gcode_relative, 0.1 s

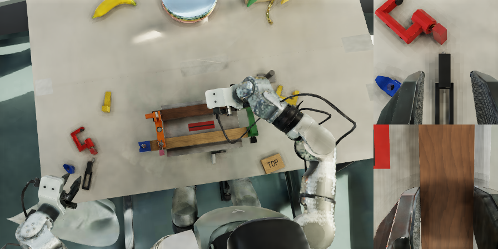R 338 -15 83, -1 42 -91, 100 5 1, 30. L 171 417 116, 66 -24 -71, -34 -94 0, 29. Camera 176 101 833, 16 -2 -99, -10 -99 0

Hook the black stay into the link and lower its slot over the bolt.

T1 G91 G1 X0.0 Y0.0 Z0.0 A0.0 B0.0 C0.0 S0.0
T2 G91 G1 X0.2 Y0.2 Z-5.1 A0.0 B0.0 C0.0 S30.1
